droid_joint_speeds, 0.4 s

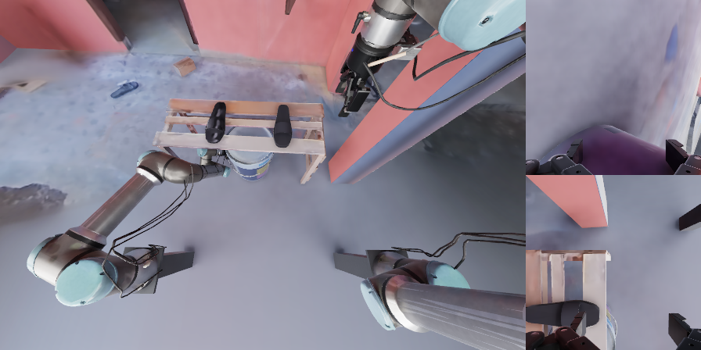R joints 107 -83 74 -82 -90 -69, 482 -217 810, 0 1 -100, -100 6 0, 88. L joints 70 14 47 -196 -123 102, 769 200 57, 36 -72 -60, 51 -38 77, 87. Camera 104 4 1178, 38 1 -92, 1 -100 -1

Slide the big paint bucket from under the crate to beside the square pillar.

[0.00, 0.00, 0.00, 0.00, 0.00, 0.00, 0.00, -0.02, 0.00, 0.00, -0.01, 0.01, -0.02, 0.00]
